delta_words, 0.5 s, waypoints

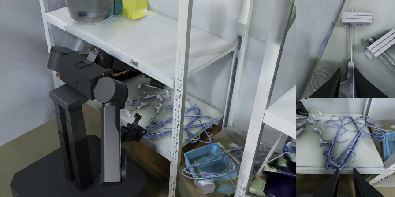R -22 1298 1485, 64 41 65, 72 0 -70, 23. L 96 1381 2026, 55 82 15, -29 36 -89, 23. Camera 1410, 0 59 81, 100 0 0

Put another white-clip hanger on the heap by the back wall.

R right 0 tipaway 0 open 1 L left 4 up 50 near 20 cw 1 open 1
